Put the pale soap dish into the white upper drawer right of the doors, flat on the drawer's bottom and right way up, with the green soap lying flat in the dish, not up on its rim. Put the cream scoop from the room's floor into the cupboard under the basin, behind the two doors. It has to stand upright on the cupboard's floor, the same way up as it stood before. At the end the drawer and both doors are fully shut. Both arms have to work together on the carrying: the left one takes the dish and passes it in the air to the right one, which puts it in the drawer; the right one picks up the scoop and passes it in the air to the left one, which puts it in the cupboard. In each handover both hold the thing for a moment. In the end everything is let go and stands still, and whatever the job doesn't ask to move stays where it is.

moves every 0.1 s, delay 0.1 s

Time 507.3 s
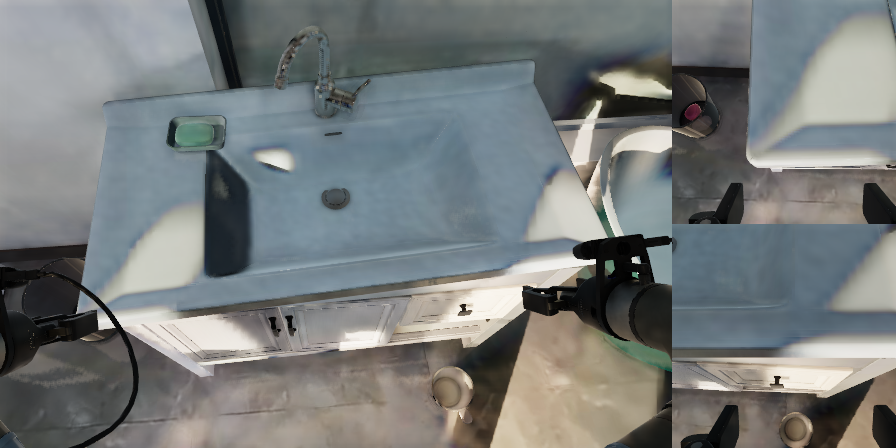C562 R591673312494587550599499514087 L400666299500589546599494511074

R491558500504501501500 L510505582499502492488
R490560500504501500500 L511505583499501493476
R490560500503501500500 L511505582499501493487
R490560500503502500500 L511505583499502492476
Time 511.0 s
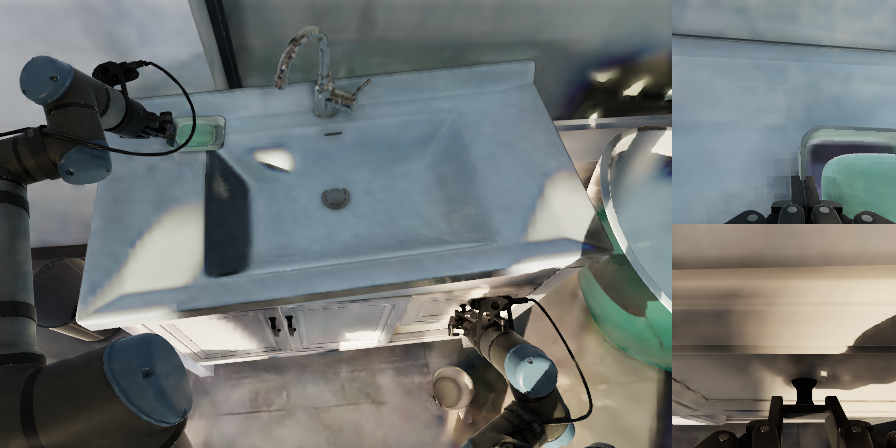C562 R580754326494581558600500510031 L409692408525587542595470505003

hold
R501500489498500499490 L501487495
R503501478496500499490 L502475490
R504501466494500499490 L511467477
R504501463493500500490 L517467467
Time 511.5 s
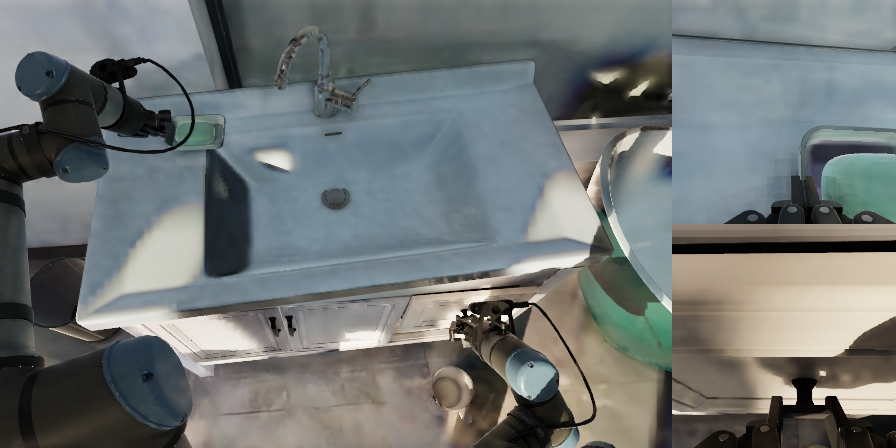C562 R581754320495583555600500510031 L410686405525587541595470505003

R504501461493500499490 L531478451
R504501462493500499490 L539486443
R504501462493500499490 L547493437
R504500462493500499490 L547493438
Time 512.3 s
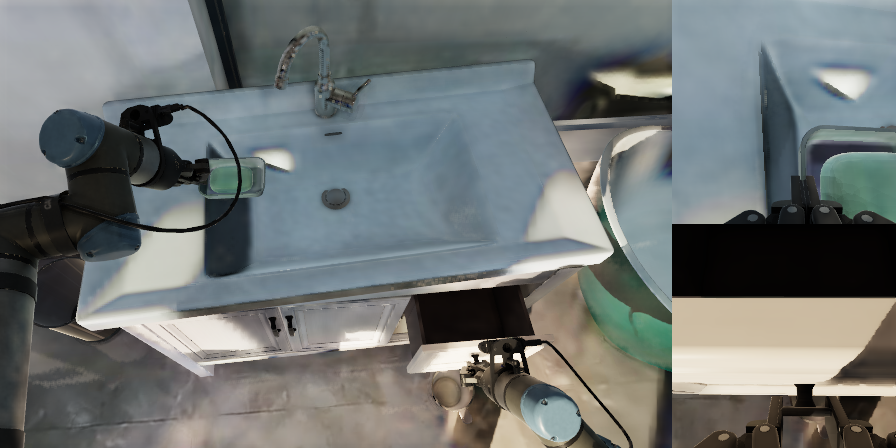C562 R583754294496591540599499510031 L438680367525588541595470505003

R504501467494500500490 L561497452
R504501472495500499490 L563498454
R503500484497500499516 L566499458500499500497
R502500493499500499516 L566499460500498500497
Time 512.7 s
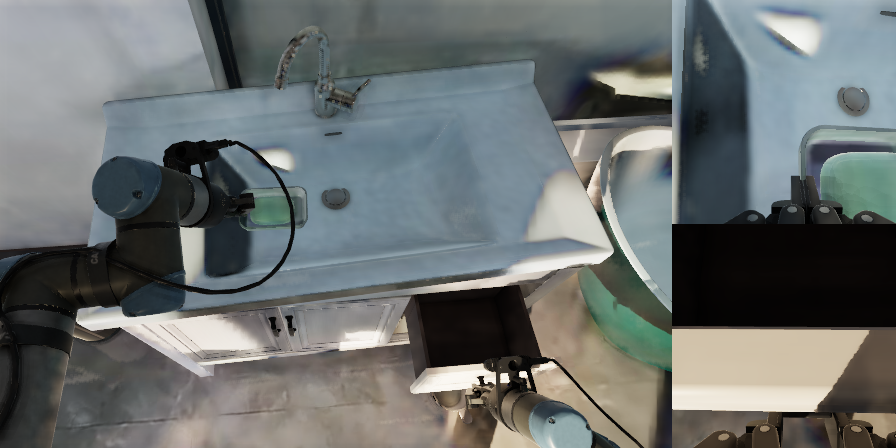C562 R584754282497594533599500510031 L463680348525587542595470506003

R501499499500500500517 L567499462
R500498499500500500511 L567499461501498500497
R501484495499500500500 L568499462
R501470491498500500500 L568500461
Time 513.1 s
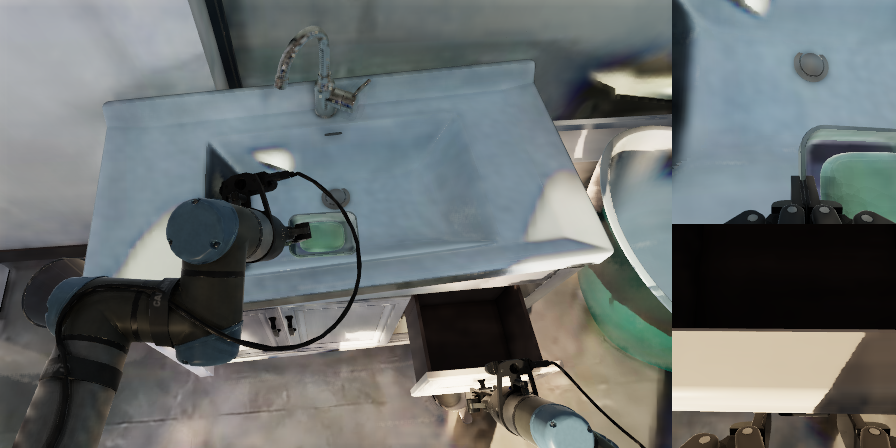C562 R585754281497594533599500510047 L484680337524587543595470508003

R502446489496500500500 L567500462500499500497
R503434490495500500500 L567500461
R505423496495500500500 L567499461500498500497
R506423502495500500500 L568500462
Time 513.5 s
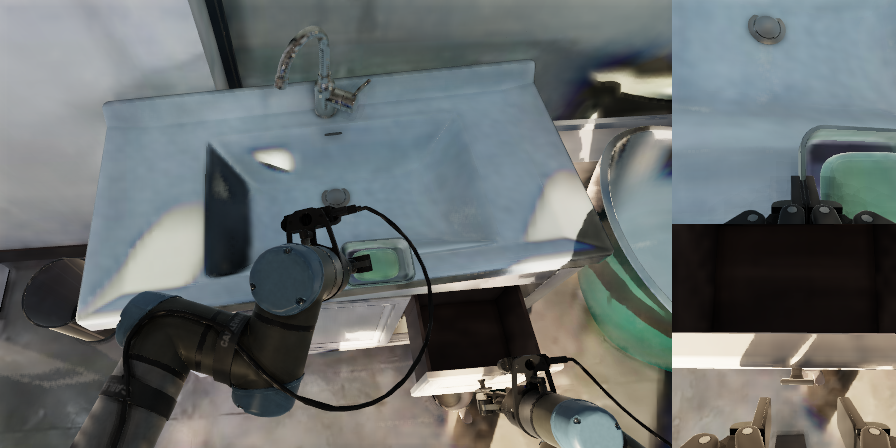C562 R586731278497596528599500510047 L512681321523587543595470510003

R506423510495499502494 L568500462500498500497
R506424514494499505494 L568500462
R506426521493498509484 L563500464501498500497
R506426525492498511490 L559501467
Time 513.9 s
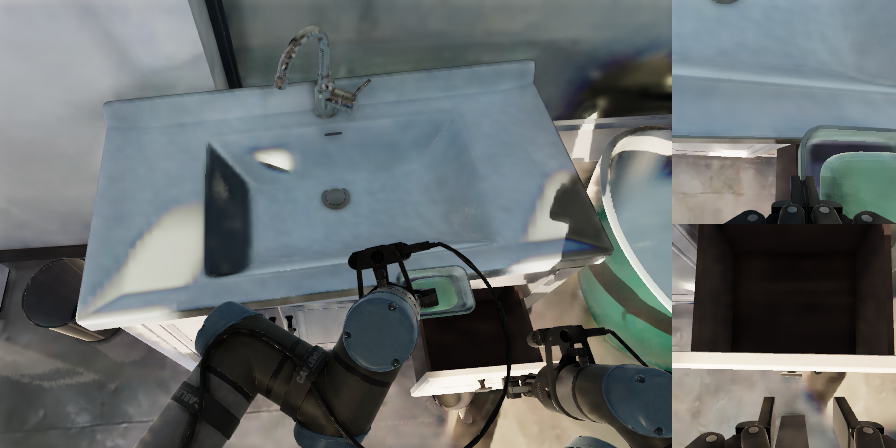C562 R588703282491597521599506511041 L536681307522587543595470511003

R506428528492497513479 L546500475
R506427528492497513488 L537500480500499499497
R498437532492497513480 L518500490
R490445536493498511491 L508500495
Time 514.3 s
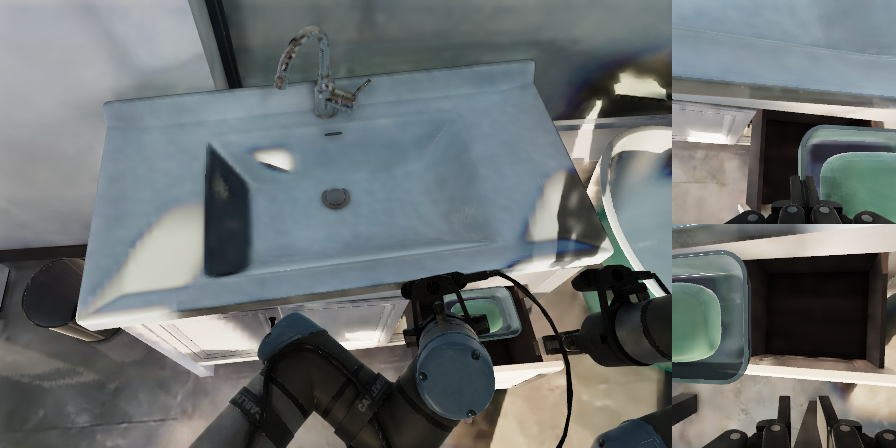C562 R590677293475596511596523513020 L550682299522587544594469513003

R480474533495499507492
R477493527498500503500
R483507513
R493503505
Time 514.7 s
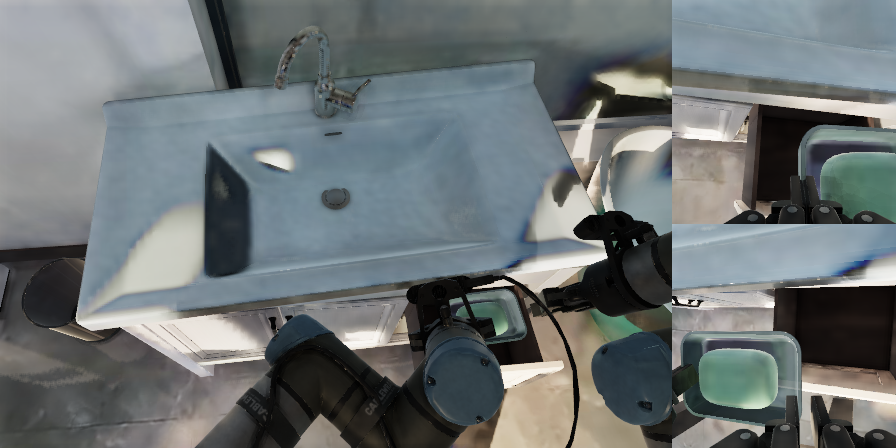C562 R582671303469595507595530513012 L550682299522587544594469513003

R500501500
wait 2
R500511500501500499500
R499521500502500499500
R497525501
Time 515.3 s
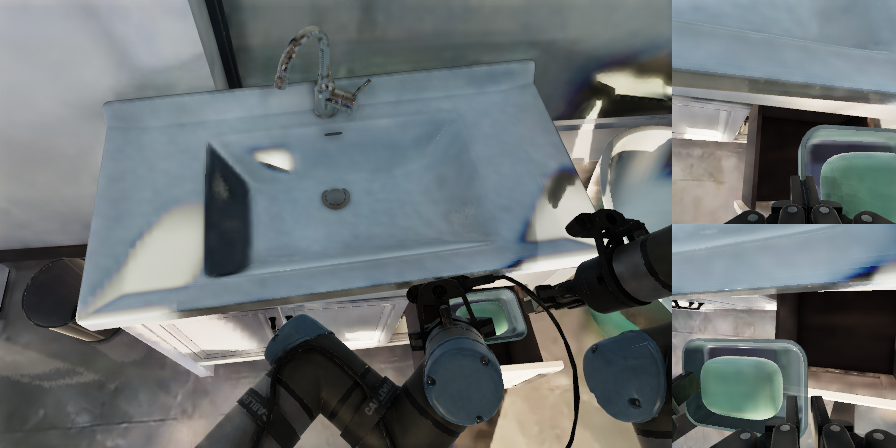C562 R582674303470595507595529513012 L550682300522587544594469513003

R496520501
R496517502
R496518501
R496511501
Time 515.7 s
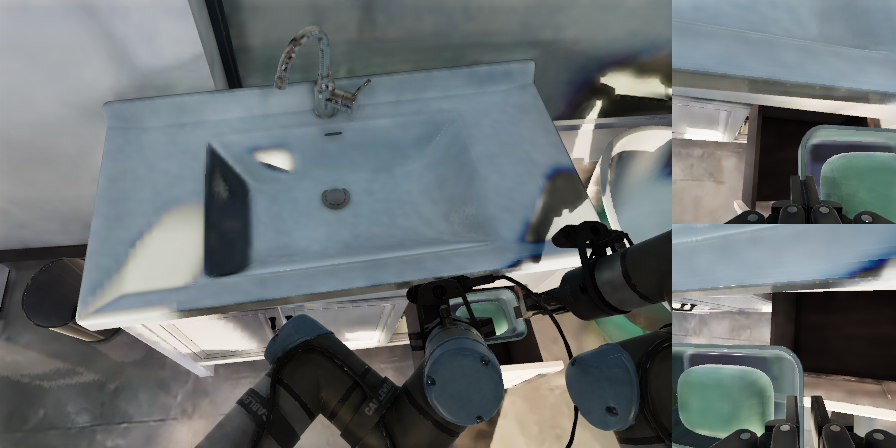C562 R581681304470595508595529513012 L550682300522587544594469513003

R496505500
R498500500
hold
R500500500501500500488
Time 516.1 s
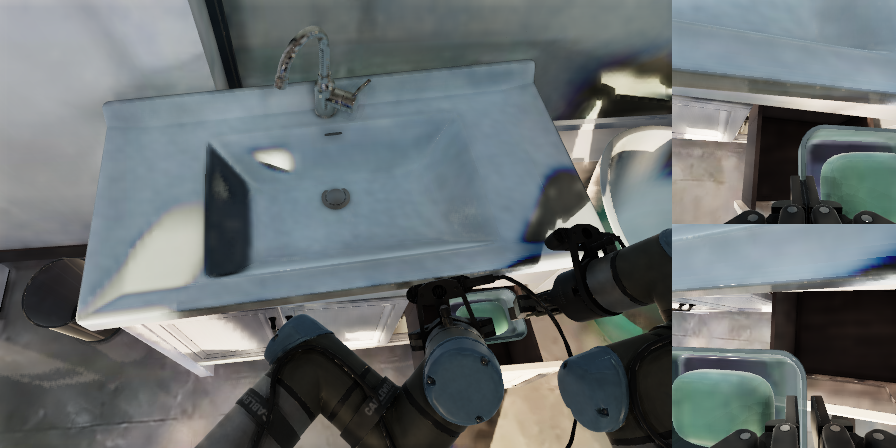C562 R580683304470595508595529513012 L550681300522587544594469513003

R500500500501500500488
R500500499500500500488
hold
hold
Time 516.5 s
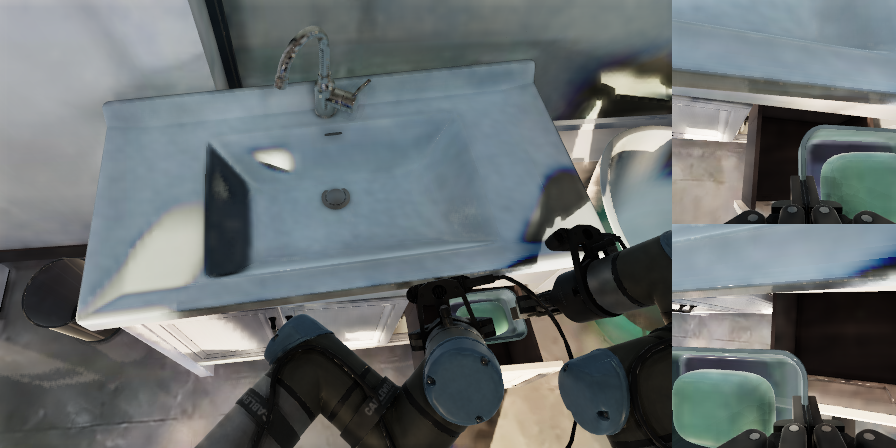C562 R580682304470595509595529514003 L550681299522587544594469513003

hold
hold
L500499500500500500514
L500499500500500500508
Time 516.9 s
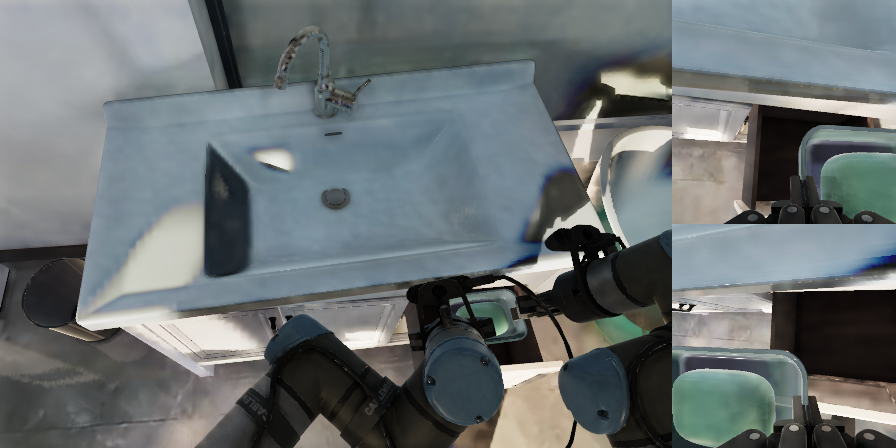C562 R580682303470595508595529513003 L550682299522587544594469513003

L499499500500500501508
L499499499
L496489494
L494479488
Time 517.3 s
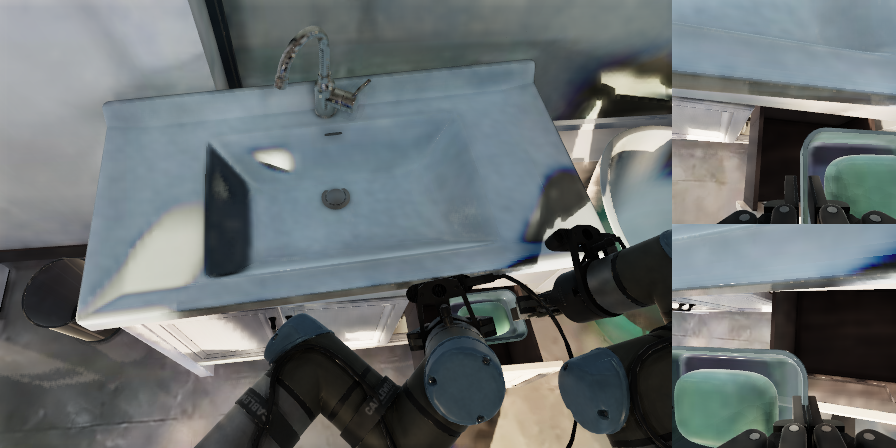C562 R580683303470595508595529513003 L549681299521587544595470513010

R503513501 L476477487502501501500
R507526502 L461485491503502503500
R512547502500499499497 L439500498506503506500
R513556502 L431508503507503508500
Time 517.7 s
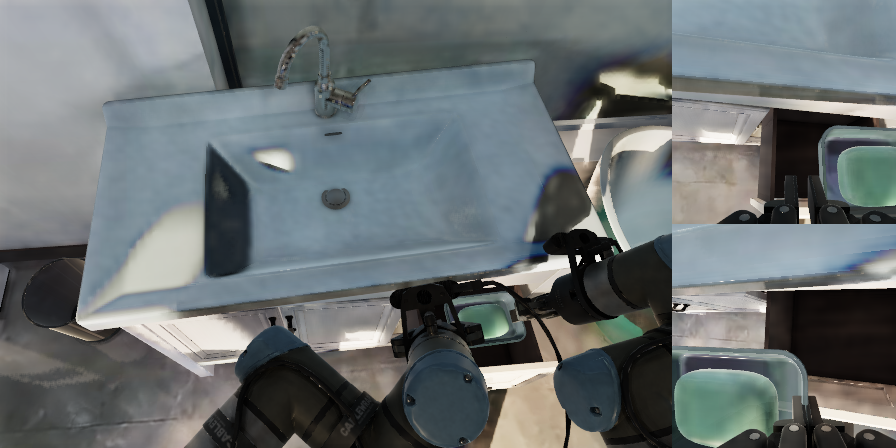C562 R582688304470595508595529514003 L540674296520586546595472511010

R512564501 L425515505508504508500
R511564502 L425516505508504508500
R507564501 L428524505510506507500
R504564500500499499497 L431530504512508507500
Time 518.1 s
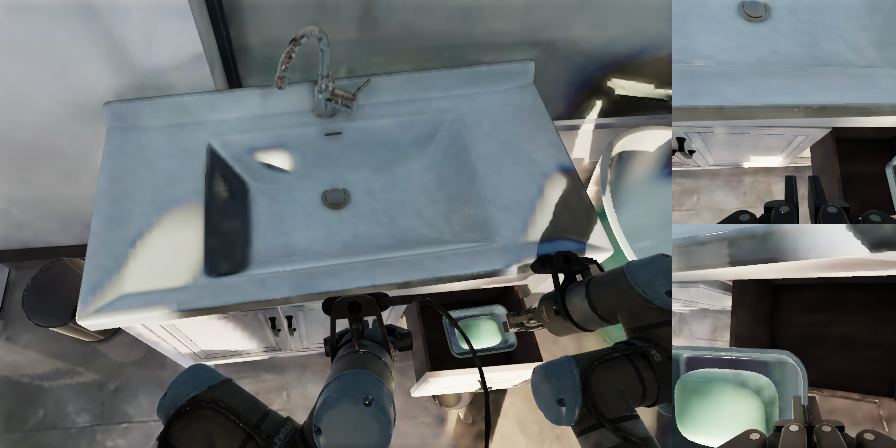C562 R586713305471595508595528514003 L510680298514582555598482503010

R501563499 L438543503514512505506
R501562499 L444549502515514504506
R500561500 L452558502516517502511
R500561500 L456560502517518502505
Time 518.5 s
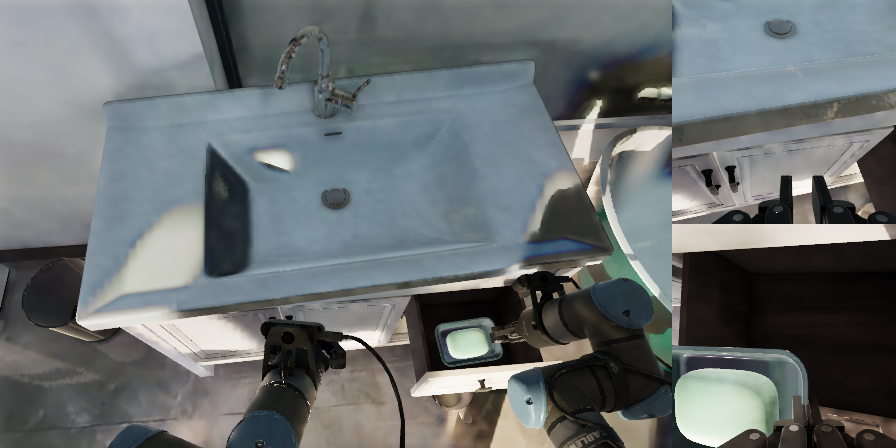C562 R587735305472596508595527515003 L489697299519572567598489484017

R500559501499500500497 L460564502517519502513
R500557502498500500497 L461565502516518502508
R500552503497500500497 L470569507513515501507
R499549503497499500497 L478571512511512501500
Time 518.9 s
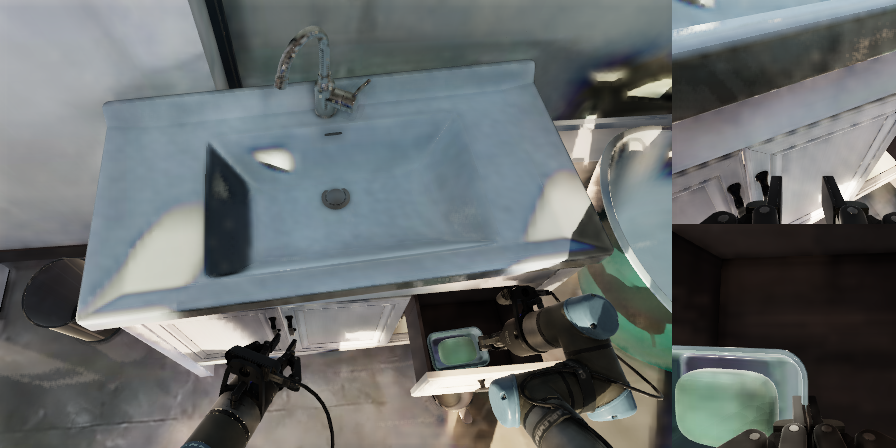C562 R587756306472596507595527515003 L475719300534557574592497461030

R499541501 L493572518506507501500
R499535500 L501570520503504500500
R500524499 L508556518
R500518499 L507543514
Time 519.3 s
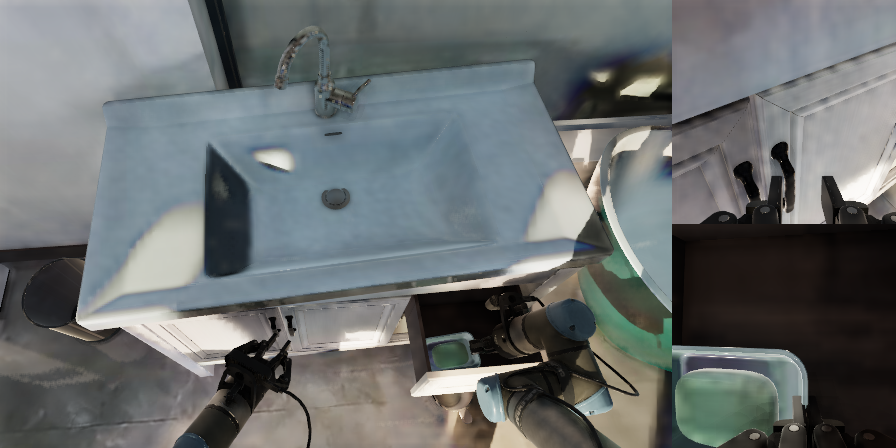C562 R586769306472596505595527515003 L474744307539553575589500455029

R500509499 L505520507
R499504499 L503510502
hold
hold
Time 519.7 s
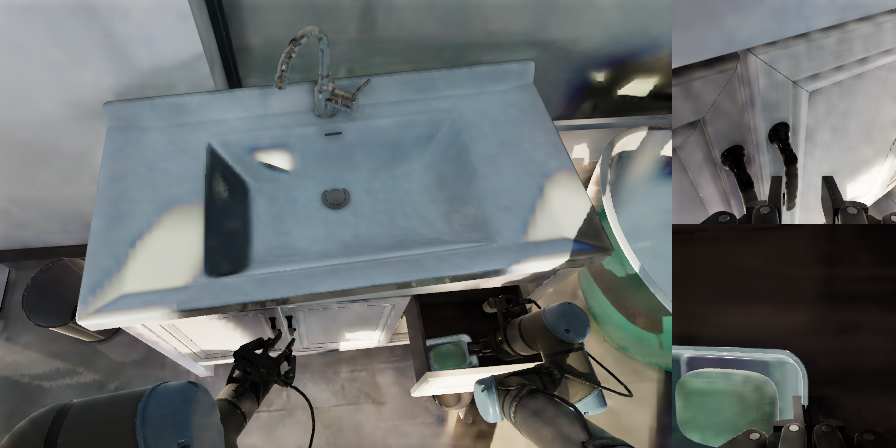C562 R586771306472596505595527515003 L475749309539553575589500455029

hold
R500500499500500500514
R500500499500500500508
R500499500500500500508
R501498500
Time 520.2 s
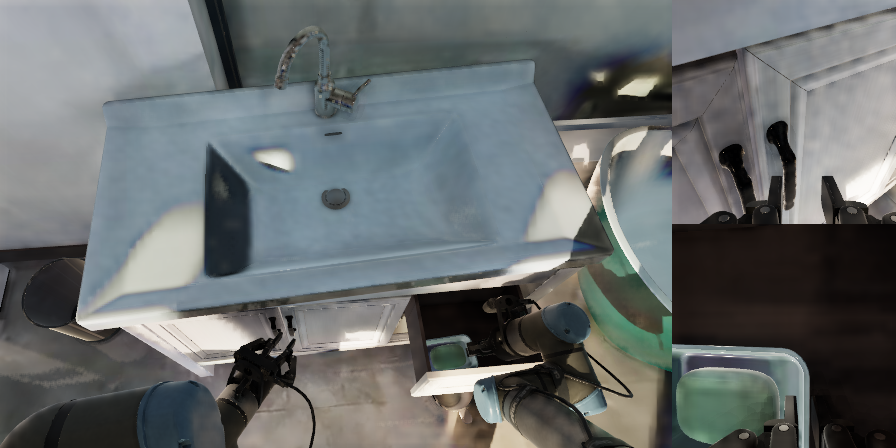C562 R586771306472596505595527515012 L475749309539553575589499454029

R502486500
R503474499
R502452498
R500439496
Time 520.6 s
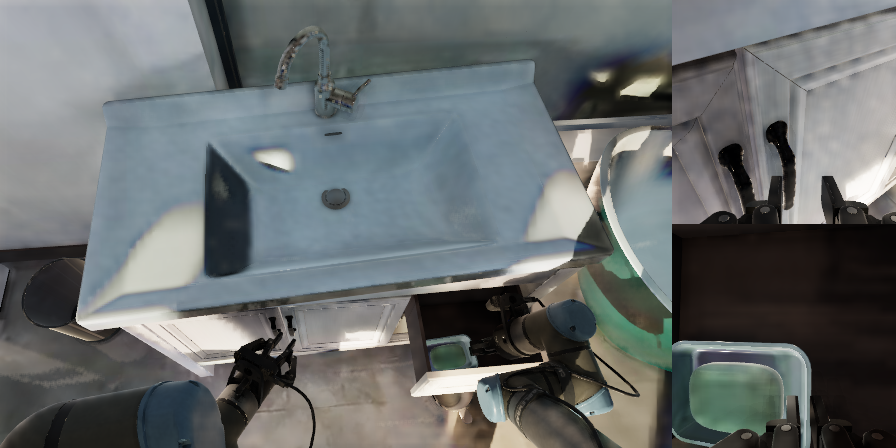C562 R587763305472596504595527515011 L475749309539553575589499454029

R498426497502502497500
R498423497504503495500
R498422494507505491500
R499423491509505490500
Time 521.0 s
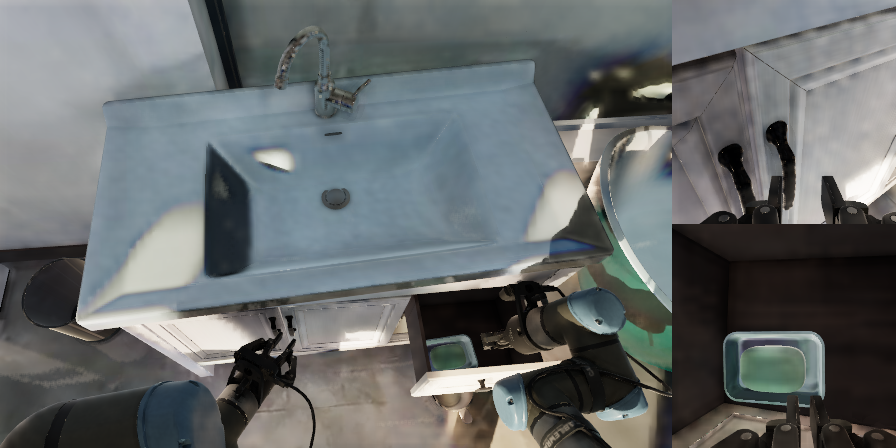C562 R586736304477597509597522513011 L475749309539553575589499454029

R498443467509504488523
R498462446509503487523
R496498436509502488540
R496518444509501490528
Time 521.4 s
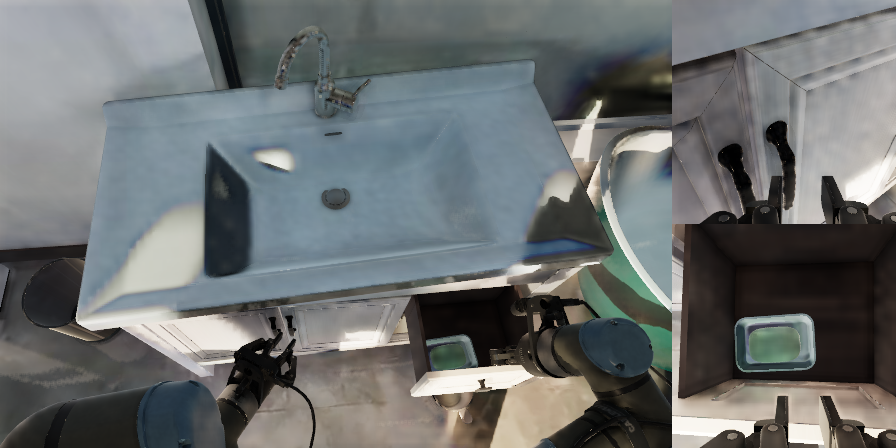C562 R585720288493598521599505510034 L475749309539553575589499454029

R497535469507500495517
R497534490505500498505
R499523503
R499509502
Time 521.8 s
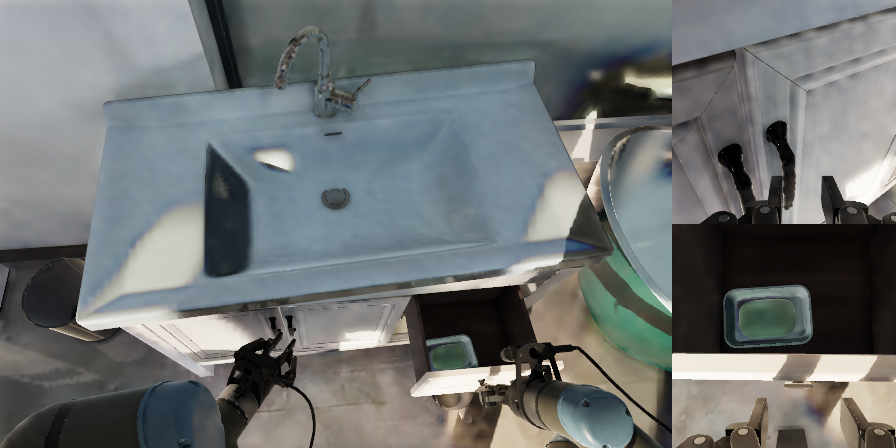C562 R584731281497596527600500510051 L475749309539553575589499454029

hold
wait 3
R499500510502500500500
R498501520505500500500
R497502534509500501500
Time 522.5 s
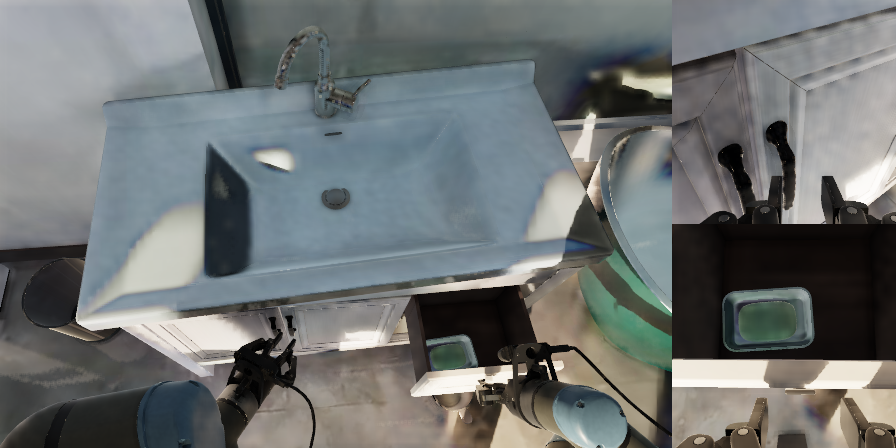C562 R584732283497596529600500510051 L475749309539553575589499454029

R497502541510500501500
R496502549512500501500
R496502552513500501500
R496503552517500501500
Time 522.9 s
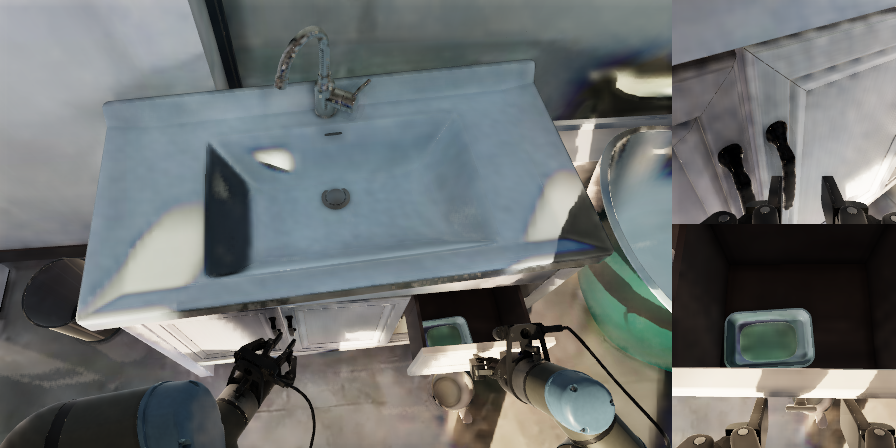C562 R582732300495590544600500510051 L475749309539553575589499454029

R496503551520500502500
R496503546521500501500
R496502542521500502500
R497502533516500501500
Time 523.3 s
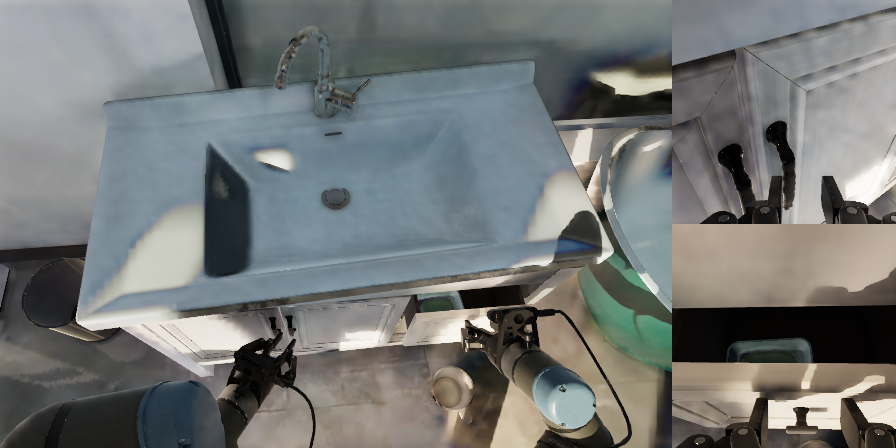C562 R580733318494576565600500510051 L475749309539553575589499454029

R498502527512500501500
R499502519507500500500
R499502515505500500500
R500501508
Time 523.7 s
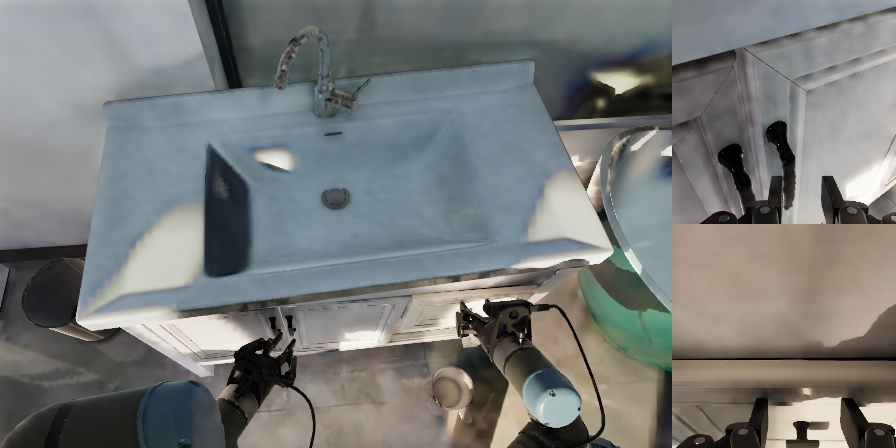C562 R580733326493567574599500510051 L475749309539553575589499454029

R500501504
hold
hold
hold
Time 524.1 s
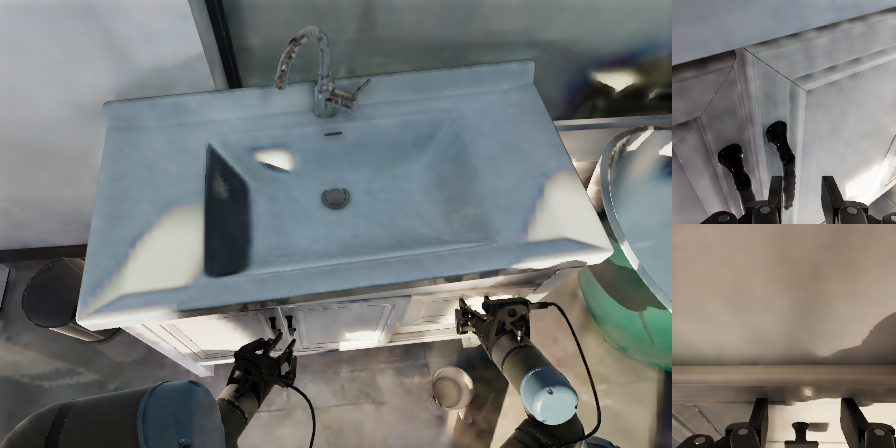C562 R580734327493567574600499510051 L475749309539553575589499454029

hold
R500499500500500500494 L501504506
R500499500500500500494 L502508511
R500500500500500500494 L503509514
L504508512
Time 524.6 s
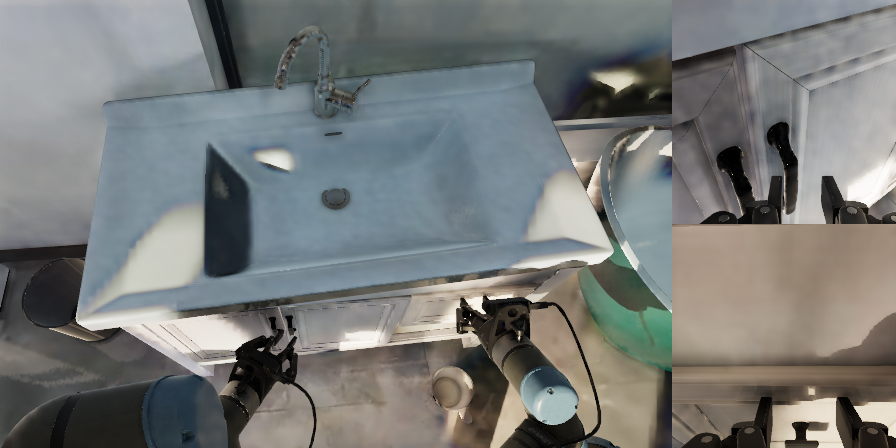C562 R580733327493567574600500510045 L476751311539553575589499454029

R508501486496500500500 L505507510
R517502472491500499500 L505507510
R538510462484502501500 L503504506
R552520462480503502500 L501502503
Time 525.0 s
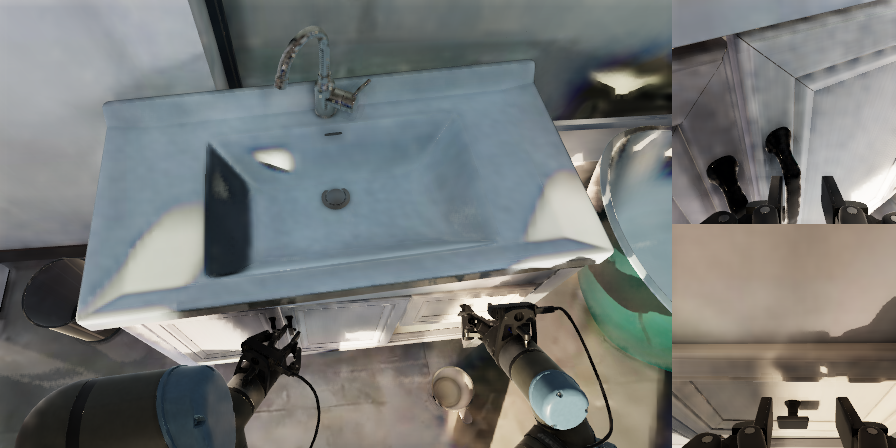C562 R585734319493574567600500510045 L478753315539553575589499454029

R566531475479506504490 L501501500
R567536488480507505490 L503500499
R568545498482507506491 L504500492
R564548497483506506500 L503499486500500501500
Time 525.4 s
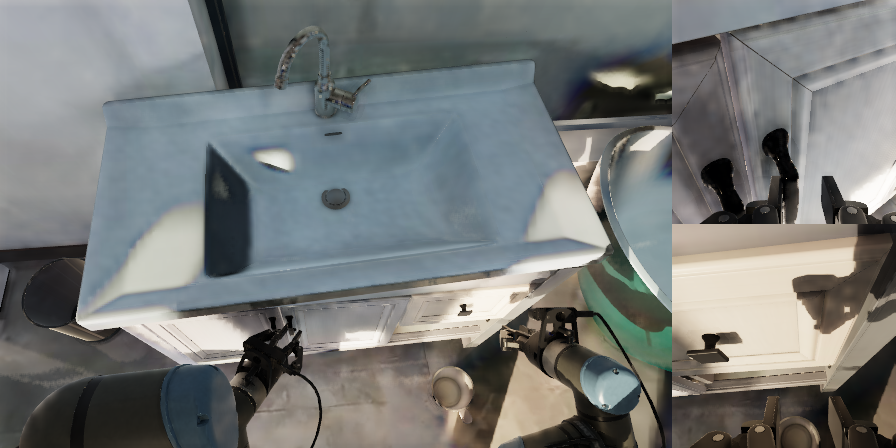C562 R609747313493588547600507501035 L478754314539553575589499455029

R553558496488501506500 L505499479499500502500
R543565496491497506500 L506499476
R525575496498490506500 L511499467497498502500
R513577496502487506500 L516499459497497502500
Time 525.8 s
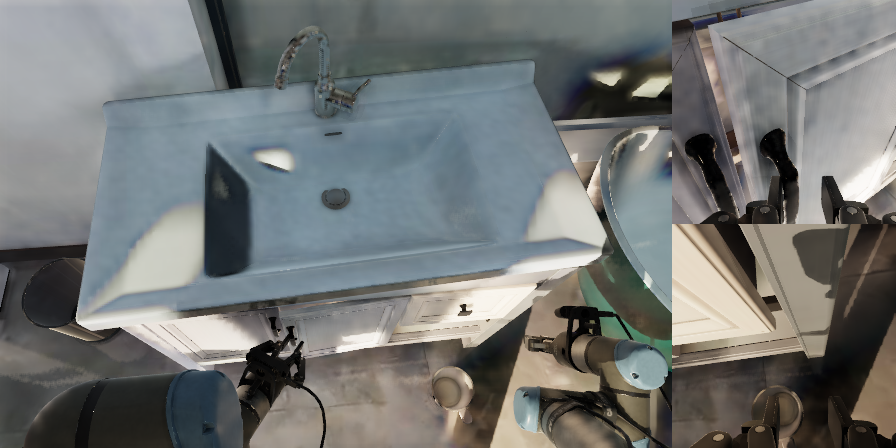C562 R625769312486592536599515502036 L480754306537555575589500455029

R498580495508483506500 L522500453495495502500
R492580494510482506500 L525499452496494502500
R488580495511481506500 L529499454496491502500
R487580495511481506500 L532499456496490502500
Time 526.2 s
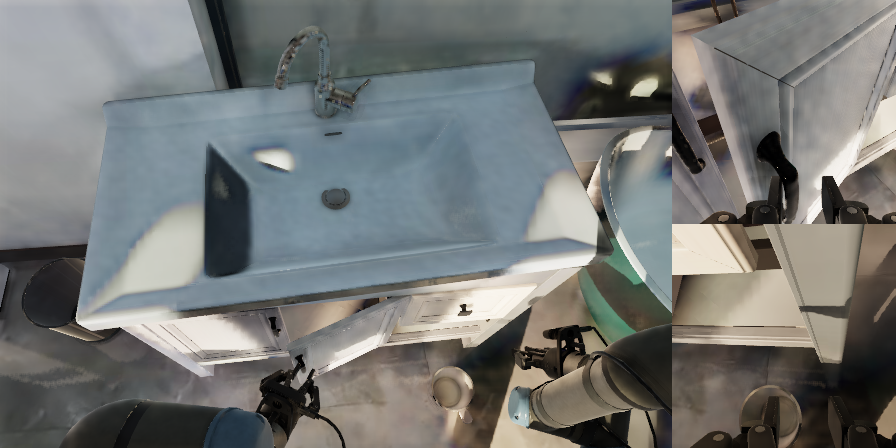C562 R623797311470586541595520526036 L489754288530561574593501462029

R488580495511481506500 L536499460496488502500
R487579494511481506500 L538498463496487502500
R488579494511482506500 L542498467496485502500
R487579494511482506500 L543498469496483501500
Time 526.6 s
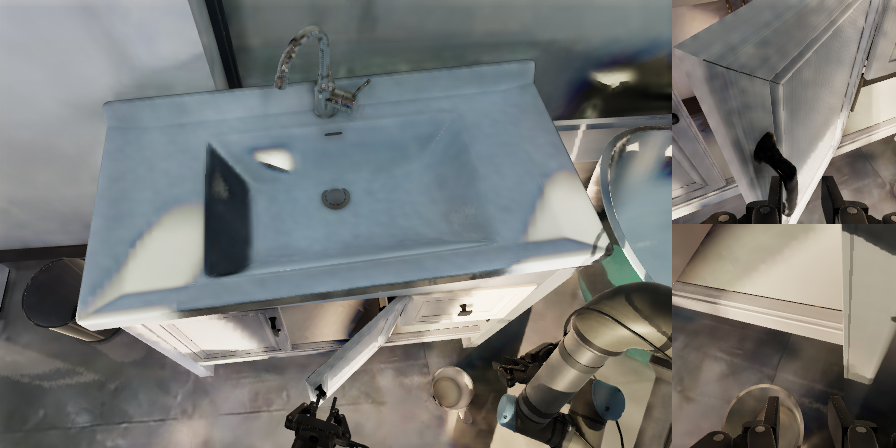C562 R619826309454577544584522550036 L502754274516566574597502478029

R488578494511482505500 L546498473496481500500
R488575495511482505500 L546498476496480500500
R490560495509485504500 L540498483497483500500
R493546496506489504500 L533498488498485500500
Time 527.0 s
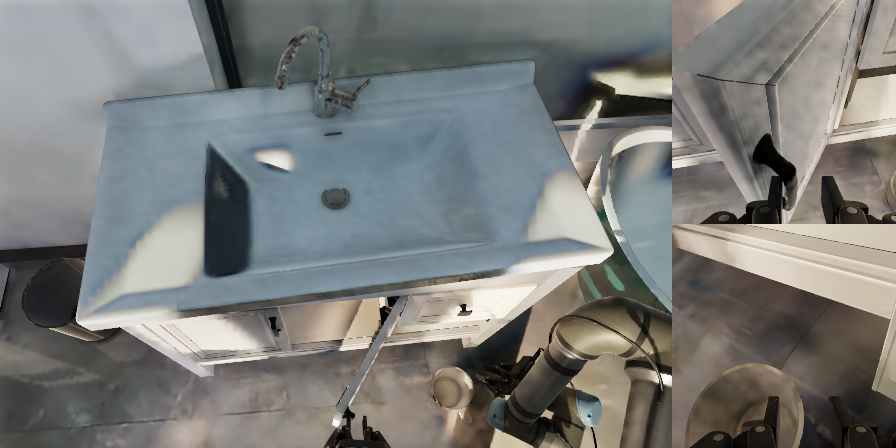C562 R615852308440568542569518570036 L518754266498570572600502501029

R496522497503495502500 L518498495499492500500
R499510499 L509499498499496499500
R499500499 L499492493
L499484486
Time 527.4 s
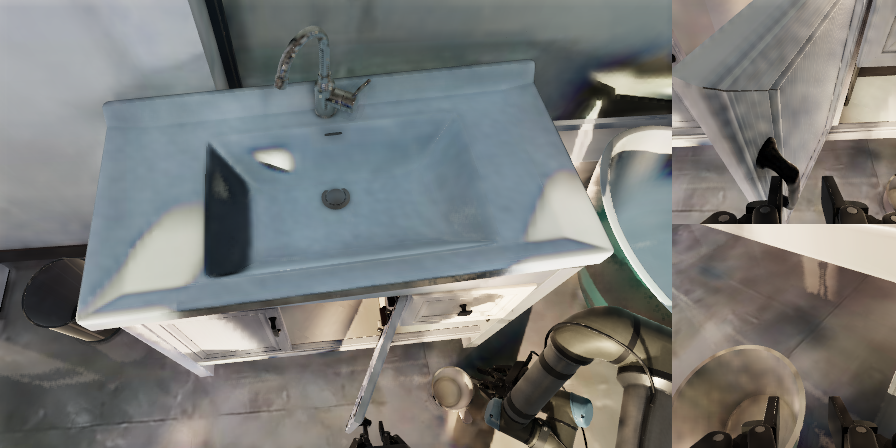C562 R614858307437566541566517573036 L523754264493571570600502508029

L495470483
L493464486
L487449492501499499500
L485441495
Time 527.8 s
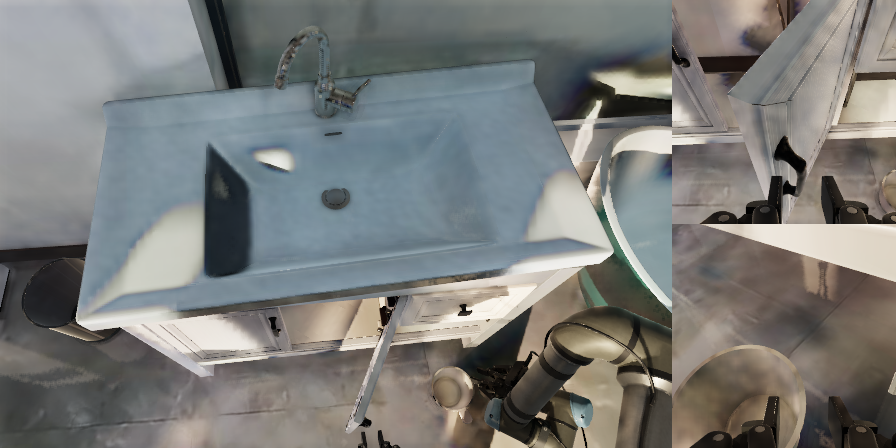C562 R614858307437566541566517573036 L520742258493571570600502508029

L486445498
L489458499500499499500
L495479500
L498490501
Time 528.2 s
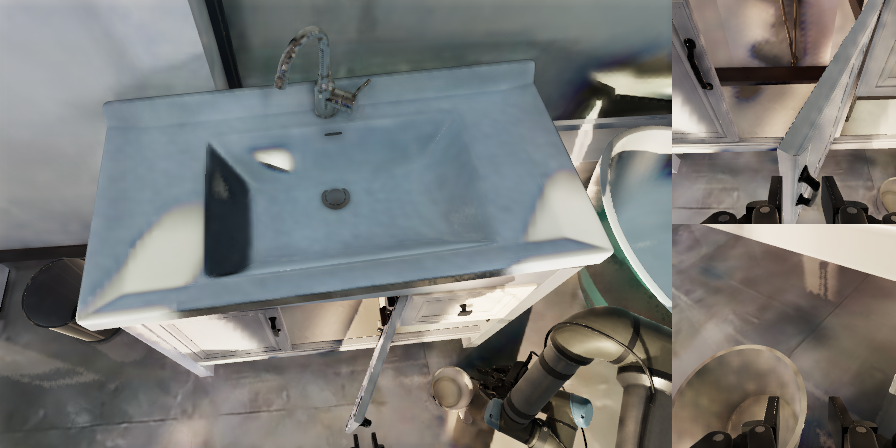C562 R614858307437566541566517573036 L516726257493571570600500510029

hold
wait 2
R495512501
R490525503
R485531506500499500492
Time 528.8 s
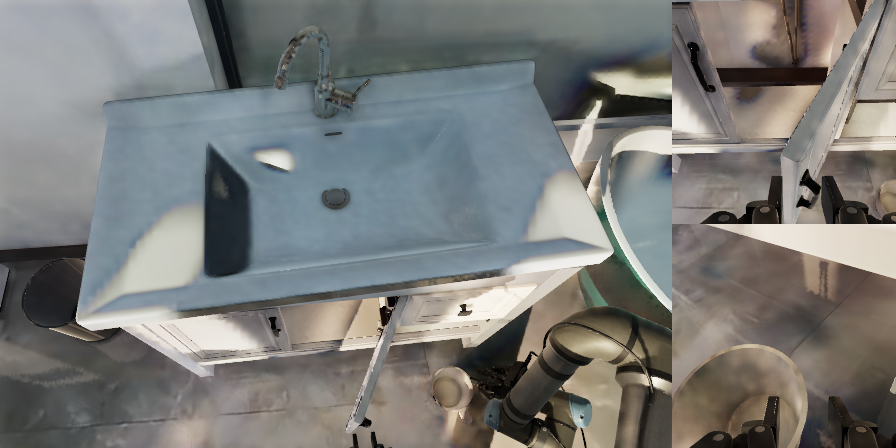C562 R612862307437566541566517573036 L516726258493571570600500510029

R485527509500500500492
R485521510500500500486
R486519510500500500493
R491511506500500499494
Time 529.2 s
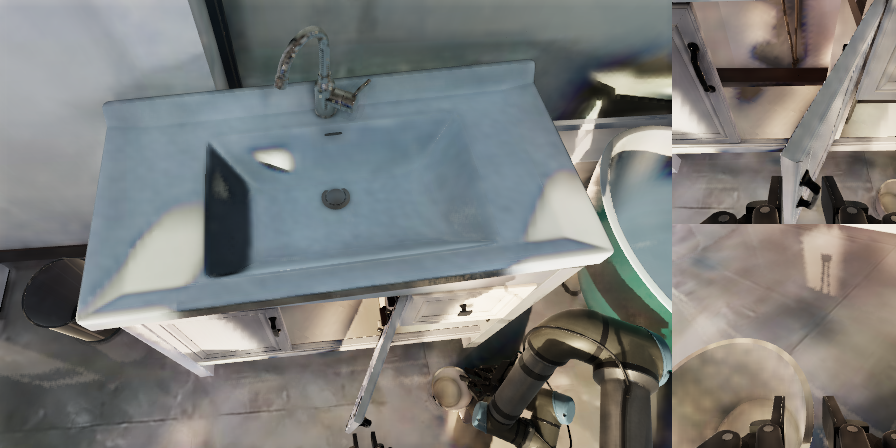C562 R607870310437565541566518573022 L516726258493571570600500510029

R496505503
R501500501500500499478
R501500500499500500478
R501500500499500500479
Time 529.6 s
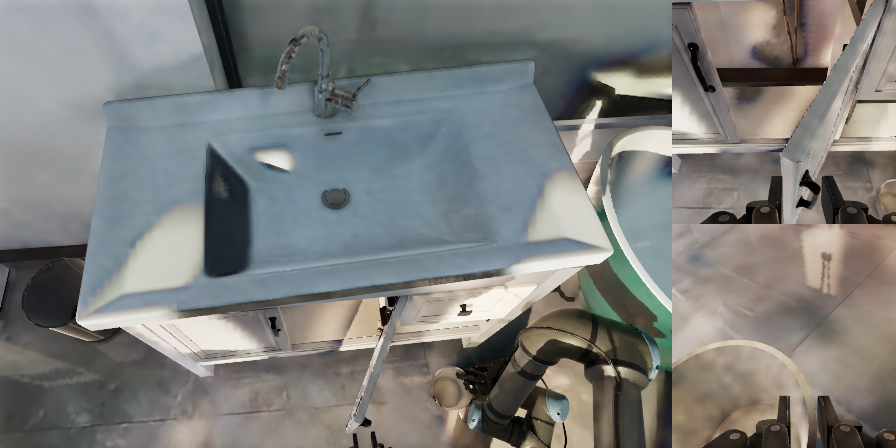C562 R606872311437566541566517573008 L516726258493571570600500510029

R501499501500500500492
R501500502501500500492
R501500501501500500492
R500500501
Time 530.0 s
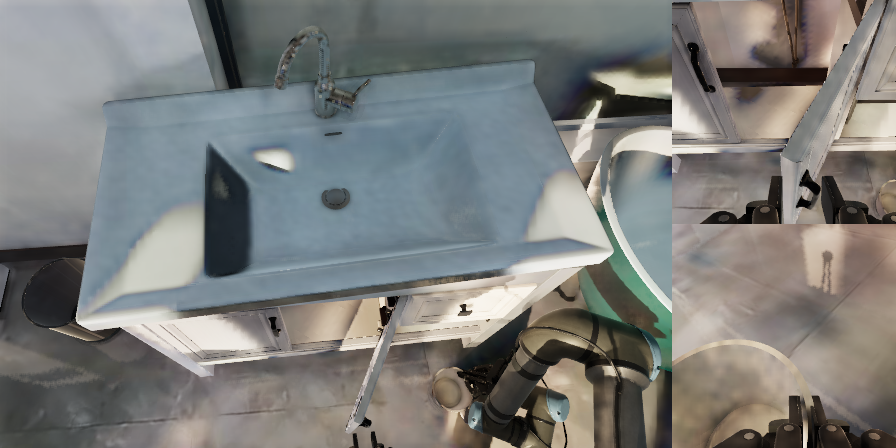C562 R606871311437566541566517573008 L516726258493571570600500510029

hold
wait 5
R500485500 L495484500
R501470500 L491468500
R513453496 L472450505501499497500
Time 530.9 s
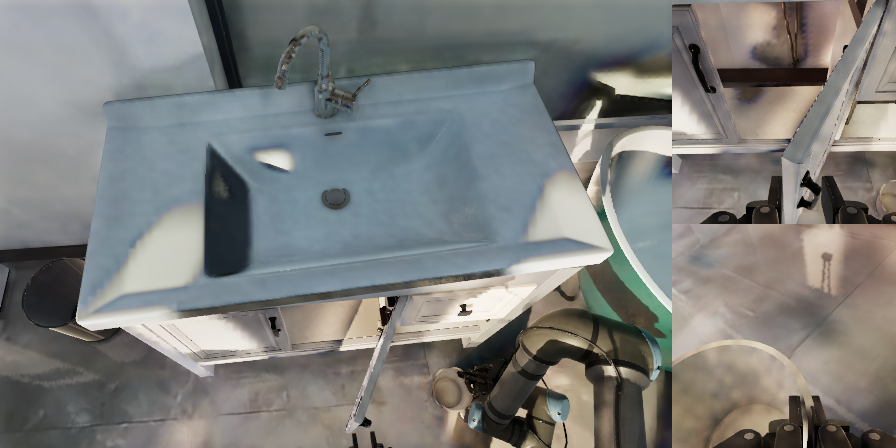C562 R606867311437566541566518573008 L515721258493571570600500510029

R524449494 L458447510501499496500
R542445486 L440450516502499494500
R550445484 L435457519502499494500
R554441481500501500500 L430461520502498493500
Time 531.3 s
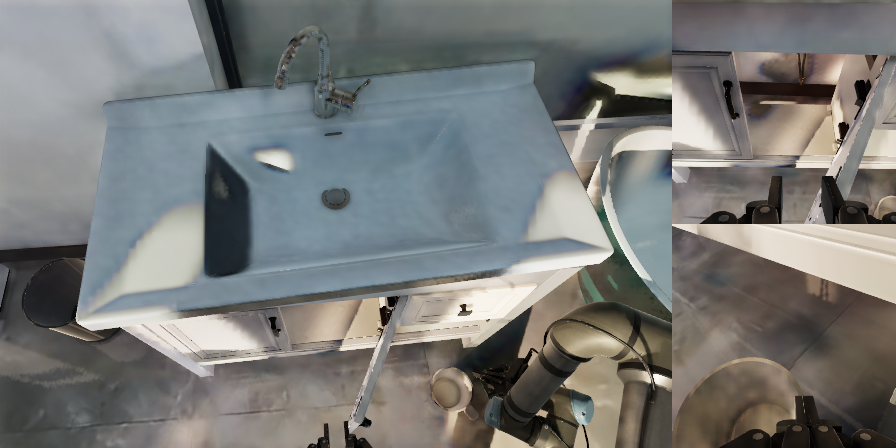C562 R615851307437566541566518573000 L500705262496570571599495511029

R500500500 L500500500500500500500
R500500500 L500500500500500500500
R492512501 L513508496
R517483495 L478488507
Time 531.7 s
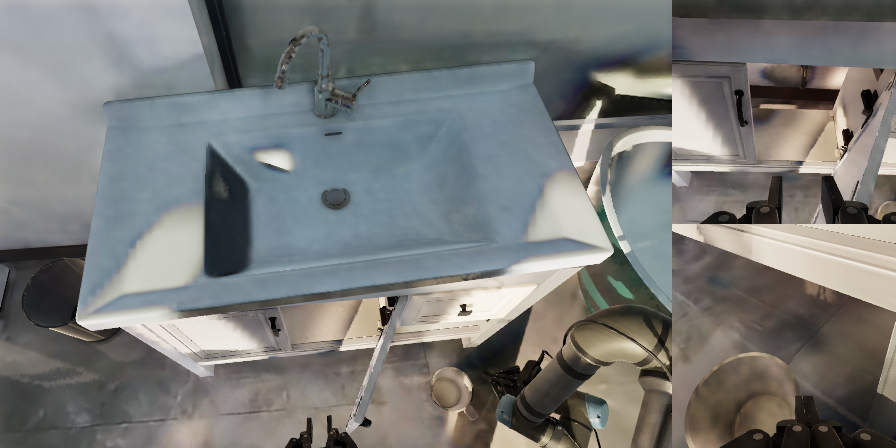C562 R622844304437566541566518573000 L490699265498569573599491512029

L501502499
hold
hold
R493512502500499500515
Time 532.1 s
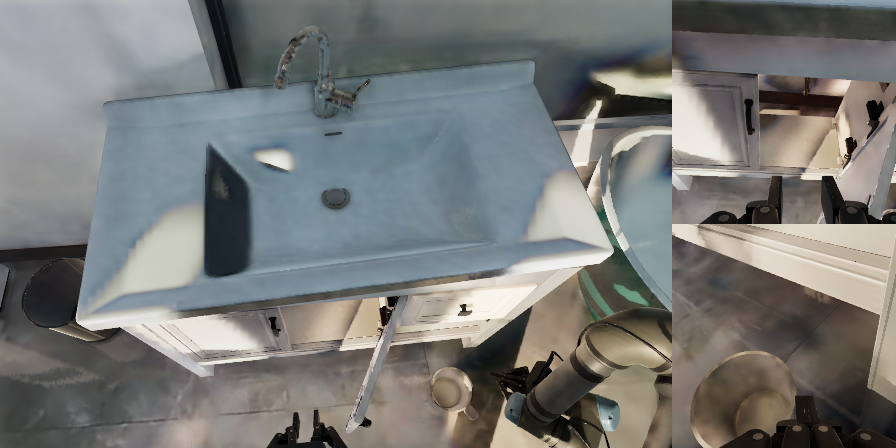C562 R622844304437566541566518573000 L490699265498569572599491511029

R486524503500499500515
R477539504500499500534
R475543504500499500522
R476544506500499500518
